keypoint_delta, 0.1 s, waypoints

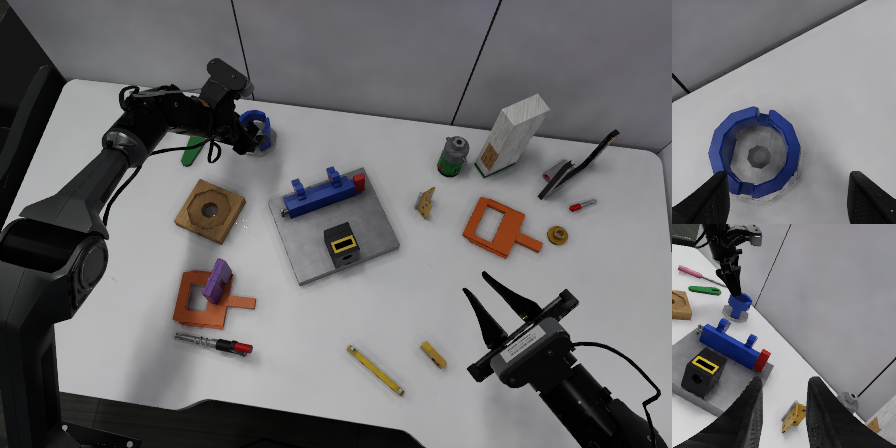R 176 605 164, -52 20 83, 73 -40 55, 22. L -158 773 504, 40 83 40, 75 -5 -65, 62. Camera 870, 0 92 38, 100 0 0

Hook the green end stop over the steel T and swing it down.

R500501500503495503496499498 L487497507500502503489502503
